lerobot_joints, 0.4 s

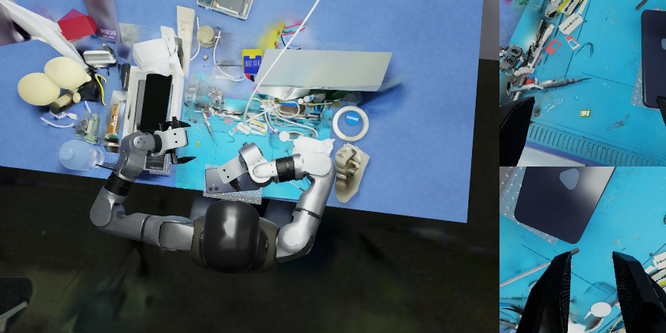R joints -85 -32 76 -32 3 71 75, 189 -12 91, -5 5 -100, 82 58 -1, 26. L joints -14 77 -2 -20 -36 31 -65, 234 150 127, 17 -69 -71, -96 -26 2, 82. Camera 134 -21 1409, 4 0 -100, 9 -100 0
{"right_j1.pos": -85.1, "right_j2.pos": -31.9, "right_j3.pos": 76.3, "right_j4.pos": -32.0, "right_j5.pos": 3.1, "right_j6.pos": 70.8, "right_j7.pos": 75.5, "right_grip.pos": 32, "left_j1.pos": -13.6, "left_j2.pos": 76.8, "left_j3.pos": -2.4, "left_j4.pos": -20.5, "left_j5.pos": -36.3, "left_j6.pos": 31.2, "left_j7.pos": -64.9, "left_grip.pos": 100}

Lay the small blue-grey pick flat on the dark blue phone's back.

{"done": true}
